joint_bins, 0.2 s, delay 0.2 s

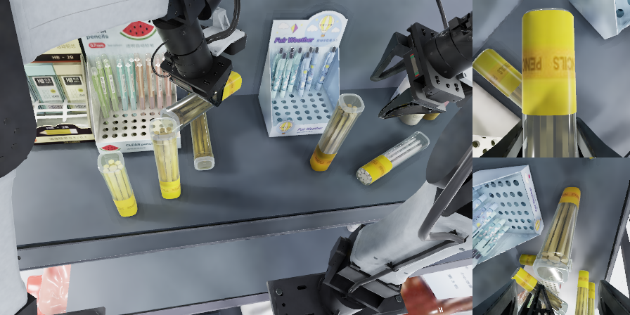R joints -37 85 84 -89 -25 58, 235 -319 208, 25 34 -91, -97 13 -22, 64. L joints -38 115 99 -57 7 6, 346 -66 117, 16 -27 -95, -72 -69 8, 36. Camera -85 -10 546, 55 -16 -82, -17 -98 8

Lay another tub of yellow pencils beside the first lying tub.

118 140 123 128 117 126 164 118 132 122 136 110 93 0
